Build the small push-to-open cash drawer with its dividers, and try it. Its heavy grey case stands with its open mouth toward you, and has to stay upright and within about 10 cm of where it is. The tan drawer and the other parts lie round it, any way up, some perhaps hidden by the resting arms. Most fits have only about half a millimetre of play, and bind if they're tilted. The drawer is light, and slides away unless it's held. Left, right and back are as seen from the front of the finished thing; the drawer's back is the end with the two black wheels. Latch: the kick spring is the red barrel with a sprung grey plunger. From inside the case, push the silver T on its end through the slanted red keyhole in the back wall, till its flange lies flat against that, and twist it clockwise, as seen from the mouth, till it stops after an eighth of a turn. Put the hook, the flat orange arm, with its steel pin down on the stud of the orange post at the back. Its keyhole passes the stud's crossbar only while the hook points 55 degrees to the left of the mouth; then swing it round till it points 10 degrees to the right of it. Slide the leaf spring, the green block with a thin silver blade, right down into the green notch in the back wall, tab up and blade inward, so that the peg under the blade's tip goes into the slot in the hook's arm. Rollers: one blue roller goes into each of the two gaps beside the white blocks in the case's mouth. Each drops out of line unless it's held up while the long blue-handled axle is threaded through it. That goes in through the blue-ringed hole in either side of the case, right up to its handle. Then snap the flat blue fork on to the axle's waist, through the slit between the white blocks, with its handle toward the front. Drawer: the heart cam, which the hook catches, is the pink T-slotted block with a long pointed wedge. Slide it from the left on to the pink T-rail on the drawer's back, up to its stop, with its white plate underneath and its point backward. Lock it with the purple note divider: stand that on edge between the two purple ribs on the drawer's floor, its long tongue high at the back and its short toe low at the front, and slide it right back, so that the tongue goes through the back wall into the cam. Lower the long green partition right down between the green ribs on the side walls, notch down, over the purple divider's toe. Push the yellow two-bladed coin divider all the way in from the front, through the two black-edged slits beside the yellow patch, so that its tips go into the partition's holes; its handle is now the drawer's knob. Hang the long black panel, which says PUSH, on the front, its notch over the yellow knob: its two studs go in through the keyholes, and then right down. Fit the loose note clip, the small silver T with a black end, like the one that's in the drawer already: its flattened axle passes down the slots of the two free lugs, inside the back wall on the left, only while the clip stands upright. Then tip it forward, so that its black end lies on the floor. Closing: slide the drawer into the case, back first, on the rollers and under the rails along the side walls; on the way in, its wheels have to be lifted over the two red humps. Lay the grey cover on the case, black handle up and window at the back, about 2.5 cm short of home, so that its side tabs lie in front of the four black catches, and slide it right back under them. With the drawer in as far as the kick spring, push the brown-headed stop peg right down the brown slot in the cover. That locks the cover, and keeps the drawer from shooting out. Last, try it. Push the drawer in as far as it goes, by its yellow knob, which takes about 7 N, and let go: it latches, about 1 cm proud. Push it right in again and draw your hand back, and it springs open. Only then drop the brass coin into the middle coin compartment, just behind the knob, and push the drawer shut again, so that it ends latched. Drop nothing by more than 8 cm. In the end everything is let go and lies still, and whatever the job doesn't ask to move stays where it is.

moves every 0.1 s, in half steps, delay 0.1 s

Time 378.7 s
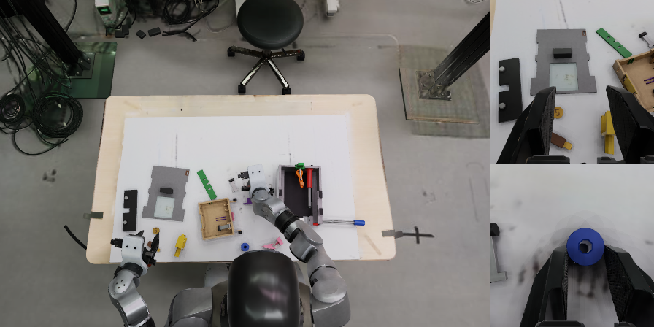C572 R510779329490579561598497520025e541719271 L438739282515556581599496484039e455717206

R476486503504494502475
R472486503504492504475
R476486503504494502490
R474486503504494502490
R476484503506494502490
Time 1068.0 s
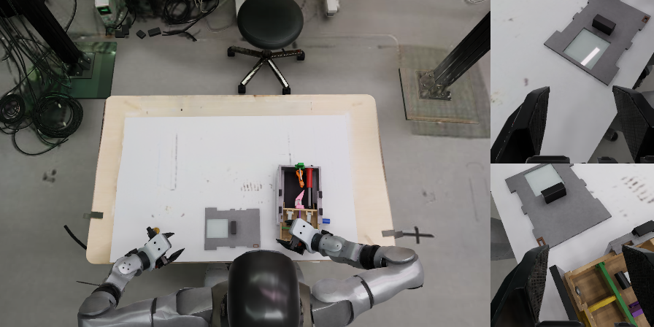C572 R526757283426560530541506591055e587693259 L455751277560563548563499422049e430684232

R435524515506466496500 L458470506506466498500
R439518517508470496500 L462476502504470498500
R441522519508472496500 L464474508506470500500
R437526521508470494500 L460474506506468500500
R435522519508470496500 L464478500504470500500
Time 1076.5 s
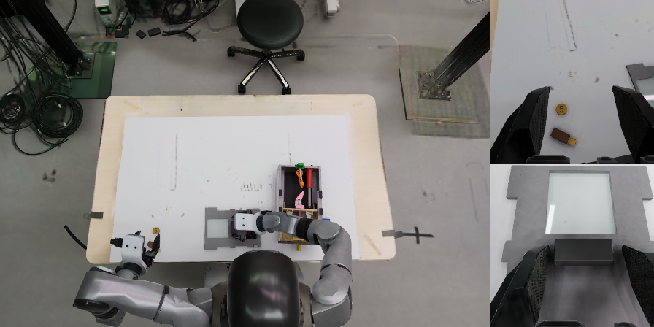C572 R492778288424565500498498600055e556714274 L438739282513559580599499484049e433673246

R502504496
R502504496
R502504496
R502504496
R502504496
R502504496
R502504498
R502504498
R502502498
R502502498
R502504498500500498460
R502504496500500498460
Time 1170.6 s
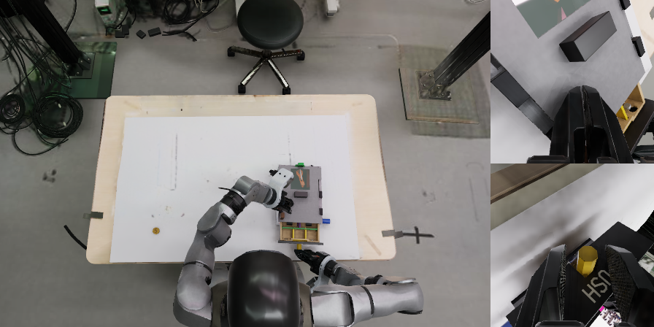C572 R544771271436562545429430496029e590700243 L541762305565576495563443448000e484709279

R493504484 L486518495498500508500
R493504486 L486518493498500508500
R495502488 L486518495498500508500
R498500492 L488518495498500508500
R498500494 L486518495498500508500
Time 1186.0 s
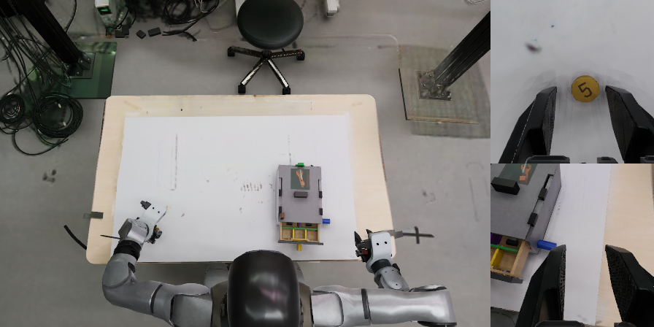C572 R582740282487560579598498518029e590671240 L432780287510599513584499445031e433702248

L508504494498502498476
L506506494498500498480
L506506494498500498480
L504504494498500498480
L506506494
L506504494
L506504494
L506506494
L504506494
L504504494
L506506494
L506506494
L504504494
L506504494
L506506494
L504504494
L504504494
L504488496
L502470498500502500490
L514460505504514496490
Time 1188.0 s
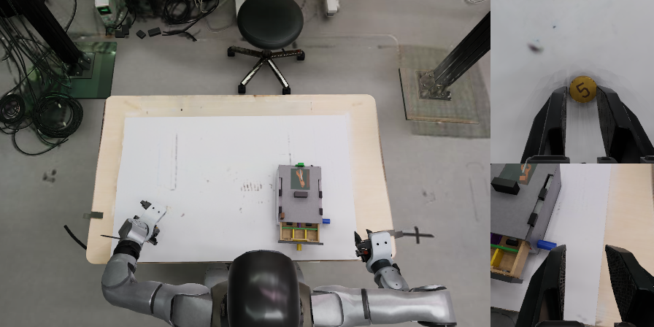C572 R582740282487560579598498518029e590671240 L431779287510599513583499444021e433702248

L527460513510526492490
L543470516511536487490
L551476516513540487490
L563482515513542487490
L567484513513544487490
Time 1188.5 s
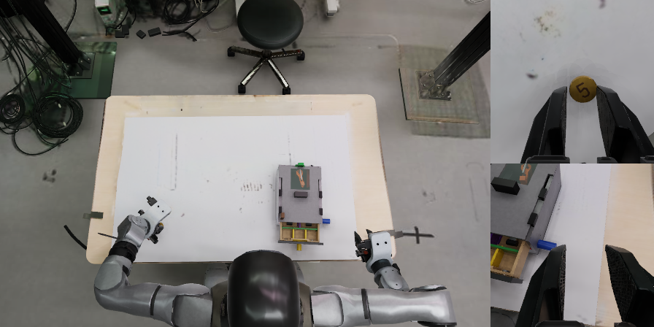C572 R582740282487560579598498518029e590671240 L438772290519597517570499429021e431697247

L575486510511544487490
L575484510514544489490
L580482508514542489490
L584482506514544489490
L590480506513544487490
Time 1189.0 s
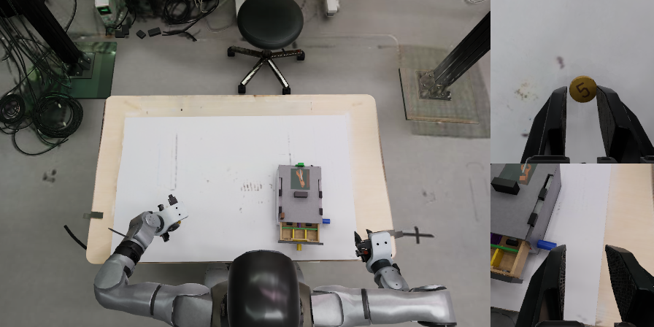C572 R582740282487560579598498518029e590671240 L453768292532593518545502410021e431697247

L588480504514544489490
L590480500514542489490
L590480498516542489490
L562486497510530492490
L562486495510530492490
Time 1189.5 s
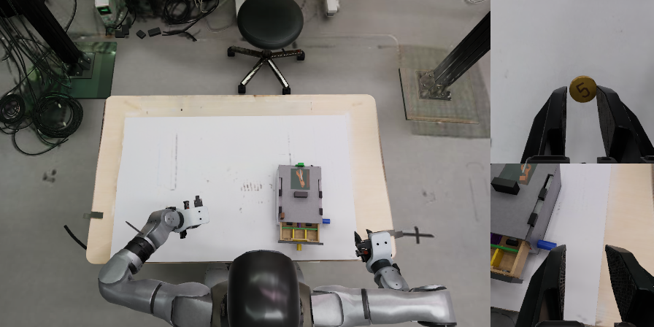C572 R582740282487560579598498518029e590671240 L471764293544589515516509402021e433699250

L572482495512534491490
L562484495510528494490
L564484491510528494490
L572484491510532494490e515526513
L560486491510528494490e513524511
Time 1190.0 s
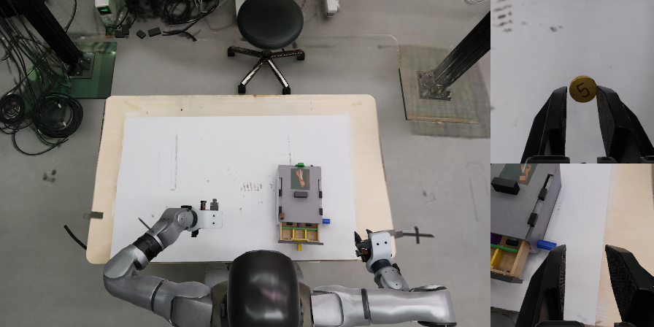C572 R582740282487560579598498518029e590671240 L483762292550586512496515401021e434701253

L562482495512528493490
L566480493514532493490
L564482491510528494490
L561486485510528494490
L571484483512532493490
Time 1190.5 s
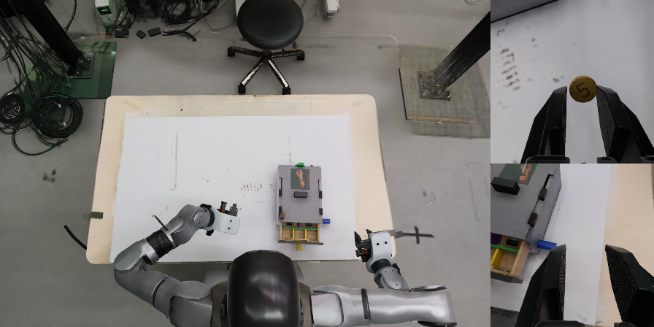C572 R582740282487560579598498518029e590671240 L496759291556583507477523406021e438706257

L561484487510528494490
L561486485512530495490
L569484481512534493490
L561486483510528494490
L561488483512528495490
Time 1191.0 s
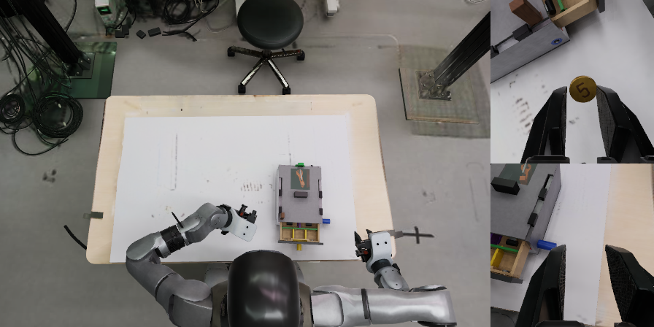C572 R582740282487560579598498518029e590671240 L510756288560580501458532415021e443709263

L569488481514532495490
L559486483512528495490
L557490481510528496490
L569488479512532495490
L565488481512530493490
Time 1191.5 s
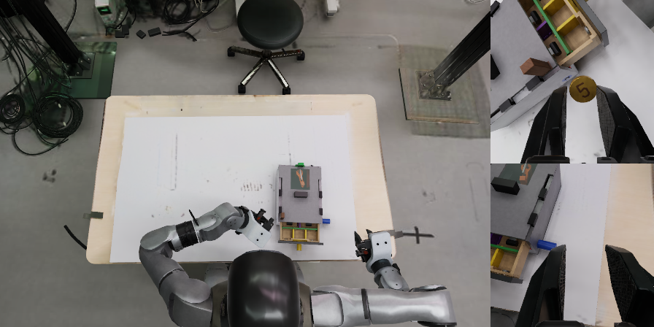C572 R582740282487560579598498518029e590671240 L522754285561579495444539427021e451711268

L559494481512526497490
L567494479512528495490
L571490481512528495490
L559498483510524496490
L553502483508522496490
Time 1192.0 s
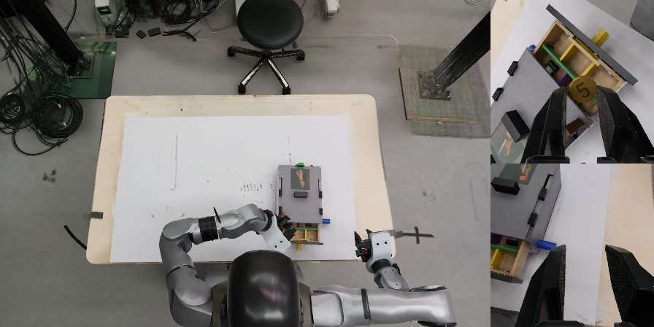C572 R582740282487560579598498518029e590671240 L536753282562578489432546443021e462713274

L547502486508520496490
L541500488508518496490
L534498490506514496490
L526500491504510496490
L516504493502506496490
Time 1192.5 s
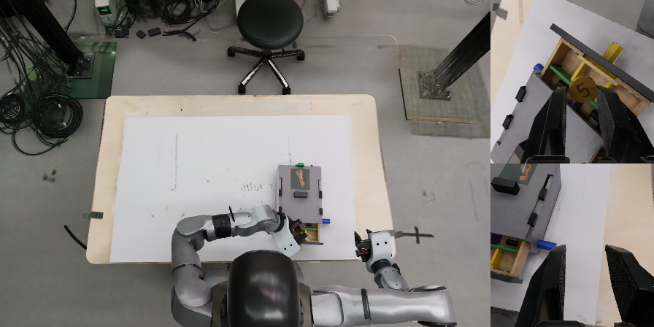C572 R582740282487560579598498518029e590671240 L544756280561578486426549453021e469713276

L512506493
L512504491502504496490
L514504491
L514504491500504496490
L514502491500506496490
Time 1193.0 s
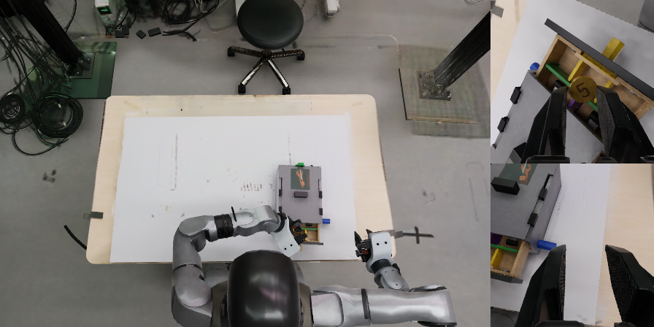C572 R582740282487560579598498518029e590671240 L544759281560579487426549454021e470714276

L512498489500504496490
L512494489500504496490
L514490489500504496490
L514490489500504496490
L512490489500504496490
L512490491500504496490
L512490489500504496490
L512490489500504496490
L512490489500504496490
L512490489500504496490
L512490489500504496490
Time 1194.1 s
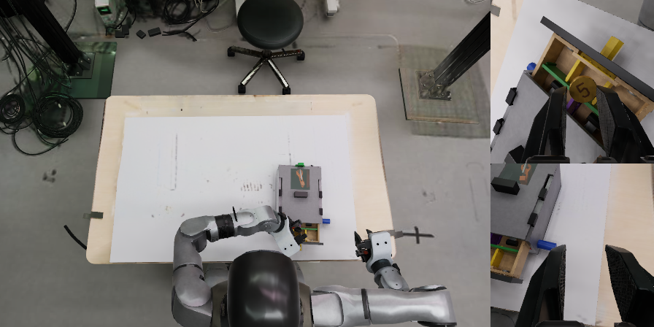C572 R582740282487560579598498518029e590671240 L544760281560579487426549454021e471714276

L510492494
L506494496
L504496498
L504496500
L502498500
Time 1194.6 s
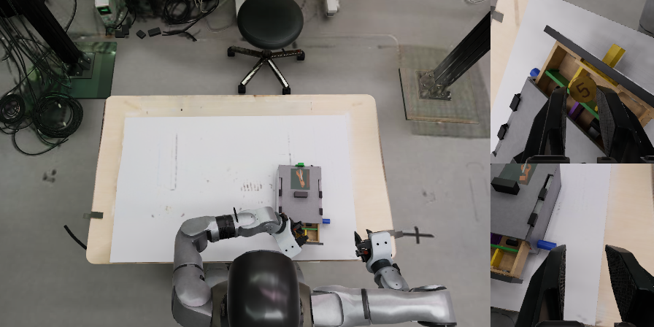C572 R582740282487560579598498518029e590671240 L545759280561578486426550455021e471714276

hold
L502496500
L502496500
L502498500
L502498502
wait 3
L504504502
L504510504
L504514506
L504516504
L504514502
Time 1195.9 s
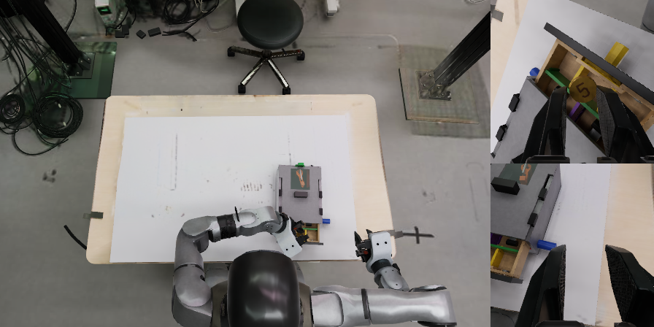C572 R582740282487560579598498518029e590671240 L546760280561578486426550455021e472715275

L502514502
L502514502
L502516502
L502510500
L500506498
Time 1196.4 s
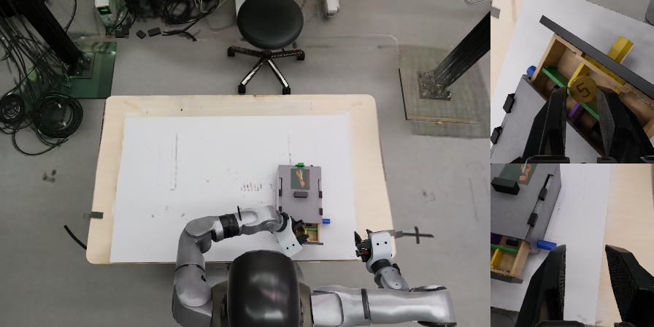C572 R582740282487560579598498518029e590671240 L546763281561578486426551455021e474715275

L500502496
L500502496
L500502496
L500502496
L500502496
L500502496
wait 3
L500500500502500500514
L498498500500500500505
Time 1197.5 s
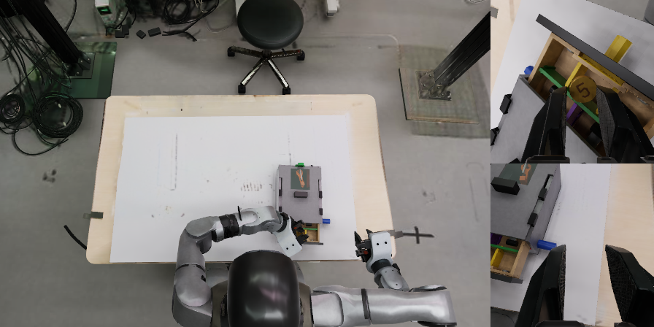C572 R582740282487560579598498518029e590671240 L546764281561578486426550456021e474715275

hold
hold
hold
hold
hold
hold
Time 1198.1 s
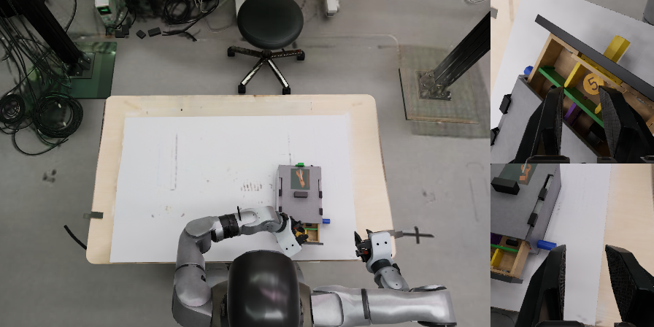C572 R582740282487560579598498518029e590671240 L546764281561578486426550456026e473715275

hold
L494492502
L488484505
L482474505
L478468507
L488474503
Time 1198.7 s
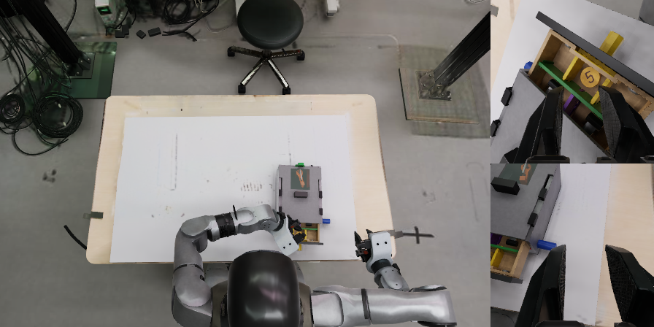C572 R582740282487560579598498518029e590671240 L543760282561578486426550455026e471714276

L498484500
L502494500
L502496502
L500498504
L500498504
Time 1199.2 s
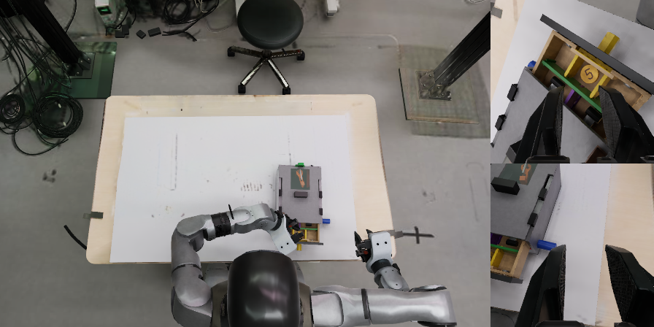C572 R582740282487560579598498518029e590671240 L542759282561578486426550455026e469713276

L500498504
L500498504
L500498504
L500498504
L500498504
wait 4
R507512478494500508500 L505476518504496500474
R514522455487500517500 L510452536508492502474
R522526449485502519500 L512444539508492502487
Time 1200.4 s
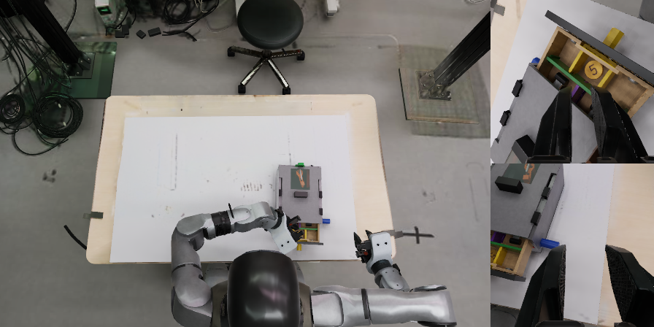C572 R582741281484561578598501519029e590672240 L543756284561578488426551455007e470713277

R510532451483504521500 L514474551506488502500
R498536454483504525500 L519506563506486502500
R494530462485504521500 L515518559506488504500
R484534465481504523500 L514532541506492504500
R472542461477502527500 L519544523
